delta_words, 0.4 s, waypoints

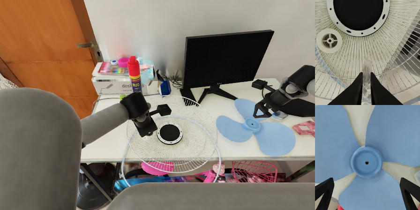R 446 520 457, -13 97 20, 83 0 56, 89. L -46 534 362, 19 98 10, 43 1 -90, 10. Base. Camera 645, -2 72 70, 100 3 0

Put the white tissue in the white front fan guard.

R right 0 tipaway 0 open 1 L right 16 down 51 near 1 tipnear 1 ccw 4 close 10 B500500499
